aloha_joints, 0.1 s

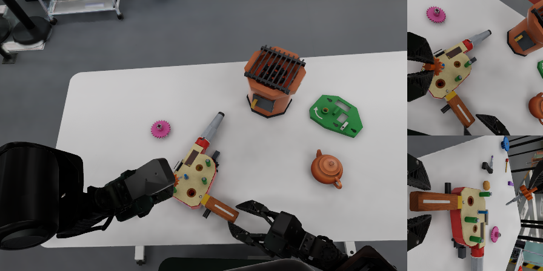R joints 24 -34 22 -132 -4 27 27, 297 -9 60, 43 75 -50, 87 -50 0, 39. L joints -41 61 -33 -147 89 86 24, 347 145 187, 43 -32 -85, -86 -44 -27, 11. Camera 155 -3 854, 42 9 -90, 3 -100 -9
[-0.717, 1.065, -0.569, -2.562, 1.548, 1.498, 0.418, 0.12, 0.415, -0.586, 0.376, -2.295, -0.064, 0.480, 0.464, 0.41]

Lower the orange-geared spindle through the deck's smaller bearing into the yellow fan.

[-1.023, 0.978, -0.840, -2.484, 1.309, 1.571, 0.097, 0.00, 0.415, -0.586, 0.376, -2.295, -0.064, 0.480, 0.464, 0.41]
